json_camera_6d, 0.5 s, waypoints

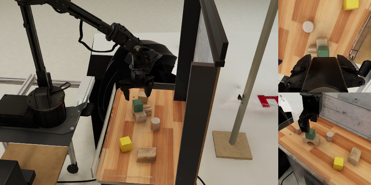R -7 3 847, 0 79 61, -97 15 -20, 55. Camera 613, 1 -79 -61
{"arm": {"position": [-0.007, 0.003, 0.847], "rotation": [0.255, 0.595, -0.763, -0.967, 0.154, -0.203], "gripper": 0.055}}

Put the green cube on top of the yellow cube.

{"arm": {"position": [-0.004, 0.010, 0.857], "rotation": [0.254, 0.594, -0.764, -0.967, 0.157, -0.199], "gripper": 0.056}}
